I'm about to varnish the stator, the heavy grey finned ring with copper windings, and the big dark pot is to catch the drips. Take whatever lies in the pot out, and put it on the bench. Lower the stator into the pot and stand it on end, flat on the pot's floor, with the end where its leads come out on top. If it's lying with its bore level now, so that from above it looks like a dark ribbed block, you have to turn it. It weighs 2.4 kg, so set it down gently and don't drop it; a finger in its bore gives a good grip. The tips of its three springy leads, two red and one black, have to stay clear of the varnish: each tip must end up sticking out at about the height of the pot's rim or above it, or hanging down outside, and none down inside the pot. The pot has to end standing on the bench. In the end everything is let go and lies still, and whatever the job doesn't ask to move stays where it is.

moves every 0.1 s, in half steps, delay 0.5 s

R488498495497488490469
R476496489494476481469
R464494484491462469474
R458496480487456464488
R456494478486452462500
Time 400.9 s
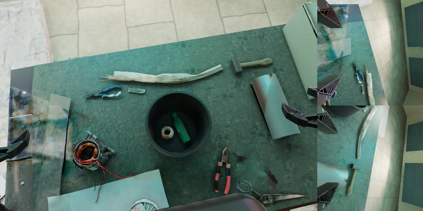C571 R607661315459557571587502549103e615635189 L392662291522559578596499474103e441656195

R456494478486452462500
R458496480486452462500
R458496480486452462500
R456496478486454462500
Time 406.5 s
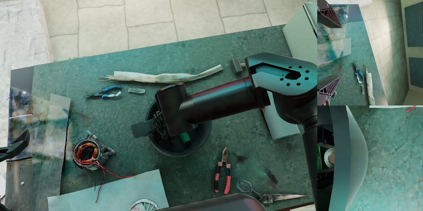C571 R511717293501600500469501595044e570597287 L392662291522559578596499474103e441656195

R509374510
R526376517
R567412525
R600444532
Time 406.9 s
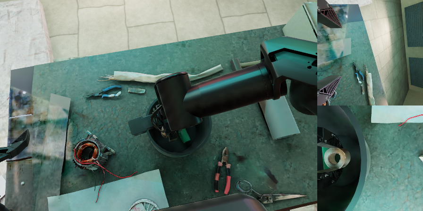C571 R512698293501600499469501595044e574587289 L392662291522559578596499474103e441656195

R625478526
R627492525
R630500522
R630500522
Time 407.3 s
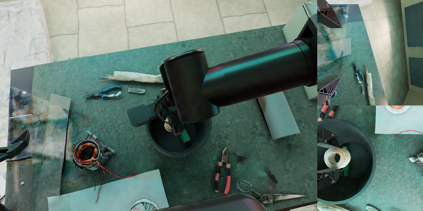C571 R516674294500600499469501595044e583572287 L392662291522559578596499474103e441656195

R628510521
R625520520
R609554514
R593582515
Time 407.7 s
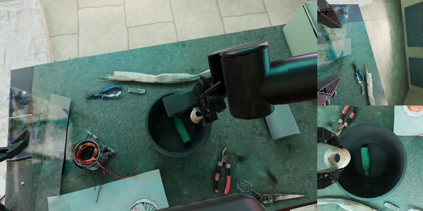C571 R539670300500600500468500595044e604564277 L392662291522559578596499474103e441656195

R559608502
R534624496
R513630490
R509630489
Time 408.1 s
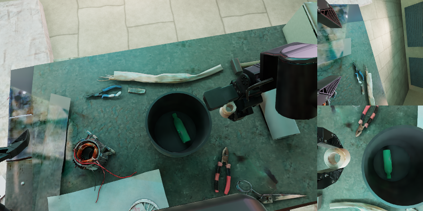C571 R563673305500600501468499595044e621565265 L392662291522559578596499474103e441656195

R503608489
R503590489
R501560496
R501540496
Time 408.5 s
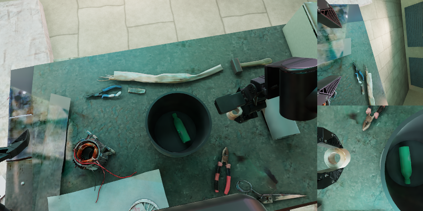C571 R573694307500600502469498595044e622573265 L392662291522559578596499474103e441656195

R500518500500500500526
R499506498500500500526
R501500502500500500523
R500500500500500500509
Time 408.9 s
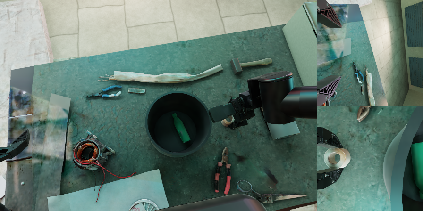C571 R574714306500600500469500595044e617583271 L392662291522559578596499474103e441656195

hold
hold
hold
hold
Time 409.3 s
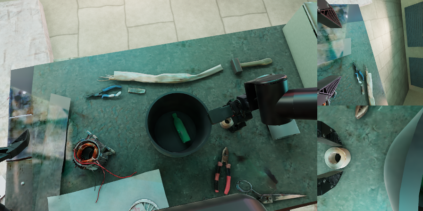C571 R574718306500600500469500595063e615586272 L392662291522559578596499474103e441656195

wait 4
R500480500
R500460500
R502426506500492500500
R504402505500482500500
R501386510503464501500
R502380508503450501500
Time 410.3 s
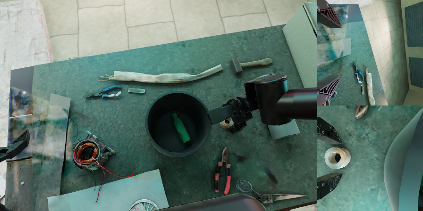C571 R574717306500600500469500595068e616585272 L392662291522559578596499474103e441656195

R495388506503446501500
R488396508503446501500
R471418503503446501500
R458438500503446501500e492474500
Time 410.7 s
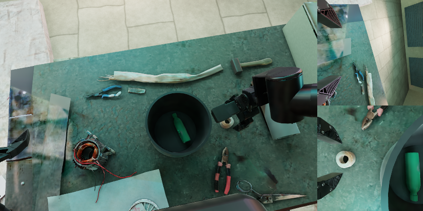C571 R574702305501600499459501591068e620576268 L392662291522559578596499474103e441656195

R441460491502444499500
R429474495502444499500
R419490488500442500488
R414498487500444500488
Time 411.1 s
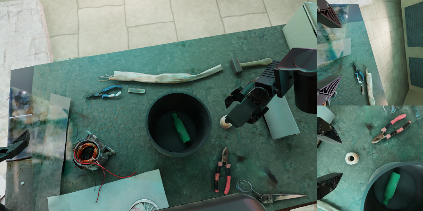C571 R571681305500600499426501567068e624565262 L392662291522559578596499474103e441656195

R414502485500444500490
R412502486502442499500
R411504484500444500500
R409502484500444500500
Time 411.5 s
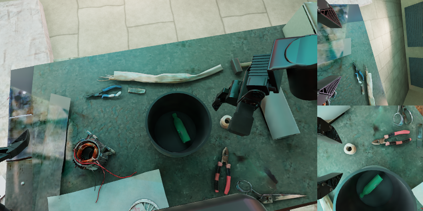C571 R558673303500600500405500532067e617560266 L392662291522559578596499474103e441656195

R425502488500452500500
R436502490500462500500
R466502498500482500500
R487500500
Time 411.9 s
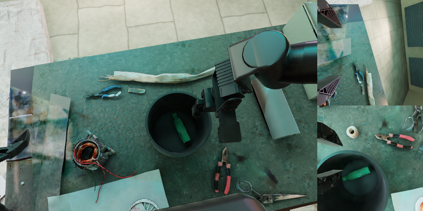C571 R540673299500600500400500490056e603558276 L392662291522559578596499474103e441656195

hold
hold
hold
R501524502
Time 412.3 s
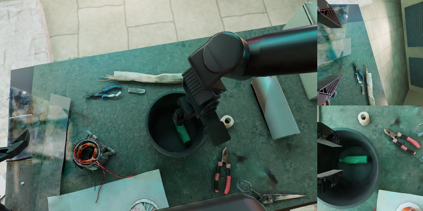C571 R526674297500600500408500461056e589558283 L392662291522559578596499474103e441656195

R499548503
R500588500499498498500
R502614499
R505628494
R505630494
R506614492
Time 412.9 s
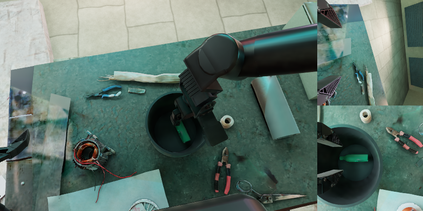C571 R525676297499600500408500460056e586560284 L392662291522559578596499474103e441656195

R505598490
R505568494e494562500
R505548496e503548497
R499522498498502501460
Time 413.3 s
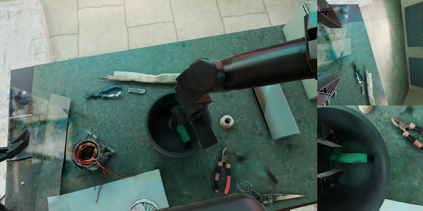C571 R524698299499600501409500459056e581573288 L392662291522559578596499474103e441656195

R499506498500500500460
R498500501501500502460
R500500500500500500468
R500500500500500500468
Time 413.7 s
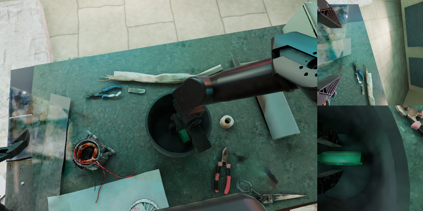C571 R525715298501600500409501458056e576585289 L392662291522559578596499474103e441656195

R501500502500500500468
hold
hold
hold
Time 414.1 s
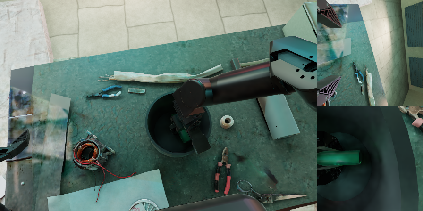C571 R525717298500600500409500459033e577588288 L392662291522559578596499474103e441656195

hold
R500474500
R500448500
R499412504
R500390506
R497378509
R497376509
R507378515
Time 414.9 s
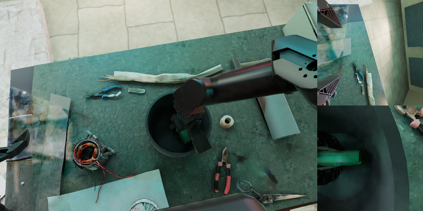C571 R525714297500600499409500459033e578586288 L392662291522559578596499474103e441656195

R514380519
R545406538
R574432555
R596466566
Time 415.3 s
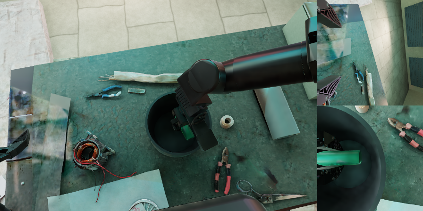C571 R525693297501600499409500459033e584573287 L392662291522559578596499474103e441656195

R600488567
R604498564
R604500564
R604500564
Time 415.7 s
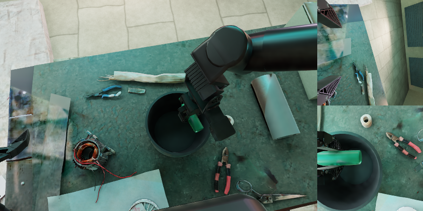C571 R531672301500600499409500458033e592561282 L392662291522559578596499474103e441656195

R603502560
R598516560
R594532559
R574566542
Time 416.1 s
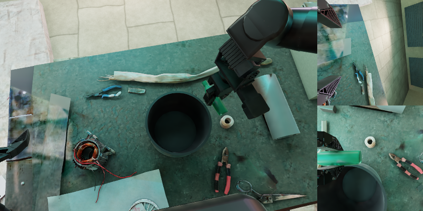C571 R552669314500600500409500457033e601560279 L392662291522559578596499474103e441656195

R556590531
R531612511
R515620502
R506624492
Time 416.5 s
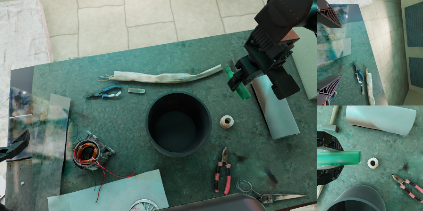C571 R573671327500600500409500458033e604565278 L392662291522559578596499474103e441656195

R505622490
R503600491
R505582490
R505554494
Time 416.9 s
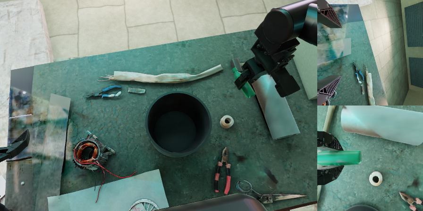C571 R582689334500600501409500459033e602575281 L392662291522559578596499474103e441656195

R505538494
R504518499500500500521
R502506499500500500521
R502502499500500500518
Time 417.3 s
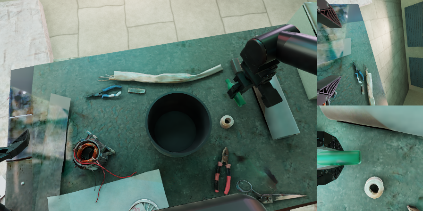C571 R583711334500600500409500459033e596588284 L392662291522559578596499474103e441656195

R502500499500500500507
hold
hold
hold
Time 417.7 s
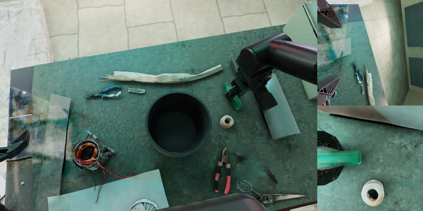C571 R583717333500600500409500459040e593593284 L392662291522559578596499474103e441656195

hold
hold
hold
hold
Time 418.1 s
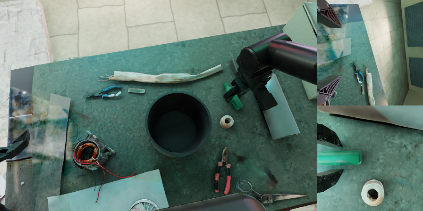C571 R583717333500600500409500459052e593593284 L392662291522559578596499474103e441655195

hold
R500478500 L511508501496512514460
R500456500 L521518500492522528460
R508418506 L529526499488532537462e460480437
R511394507 L535530499486536542478e441470426
R537388518 L536536493483540547493
R561394521 L536536493483540547500
R579404519 L534532496483540547500
R579412519 L537530499485540547500e441464470
